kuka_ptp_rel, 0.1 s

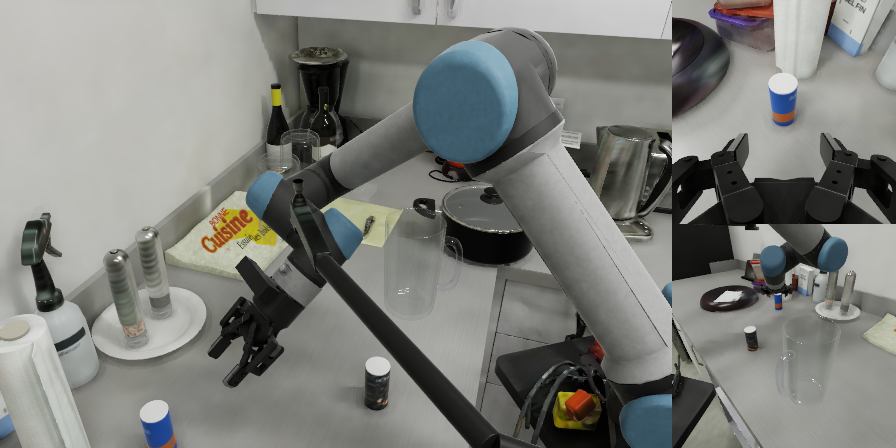R joints -196 -47 85 25 46 -234, 649 132 126, 50 58 -65, 76 -65 0, 64. Camera 274 667 754, 28 -81 -51, -94 -33 0

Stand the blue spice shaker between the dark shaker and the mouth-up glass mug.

PTP_REL {A1 0.75, A2 0.86, A3 -1.56, A4 0.56, A5 0.19, A6 0.24}
GRIP(64.1)
